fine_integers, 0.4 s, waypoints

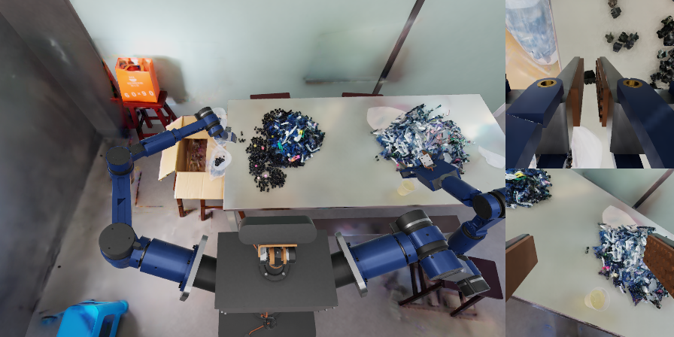R 321 -505 383, 80 -1 -60, 29 -87 40, 75. L 642 162 74, 49 -9 -87, -18 -98 0, 9. Camera -177 42 1191, 50 1 -86, -1 -100 -2
32116,-50496,38319,25378,6647,12582,7529,64204,16165,7423,29754,-2679,7983,906

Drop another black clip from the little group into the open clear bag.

32138,-50512,38370,25364,6634,12600,7529,58494,22843,5623,29845,-2612,7973,0
